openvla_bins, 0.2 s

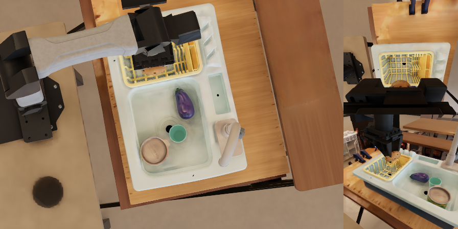R -41 -107 1372, -5 -2 100, 99 -16 4, 33. Camera 1468, 0 -8 -100

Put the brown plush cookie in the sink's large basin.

128 128 128 128 127 128 75
